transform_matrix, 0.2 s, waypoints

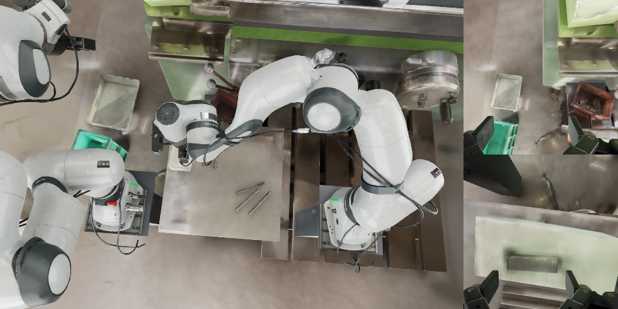R 181 197 77, 1 -1 -100, 99 11 0, 82. L 352 480 463, 48 0 -88, 0 -100 0, 89. Camera -140 7 1242, 26 1 -97, 8 -100 1
right matrix: -0.110 0.994 0.006 0.181 0.994 0.110 -0.015 0.197 -0.015 0.004 -1.000 0.077; gripper: 0.082
left matrix: 0.876 -0.004 0.482 0.352 -0.005 -1.000 0.001 0.480 0.482 -0.004 -0.876 0.463; gripper: 0.089

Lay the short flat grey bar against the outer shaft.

right matrix: -0.102 0.995 0.003 0.180 0.995 0.102 -0.002 0.205 -0.002 0.002 -1.000 0.070
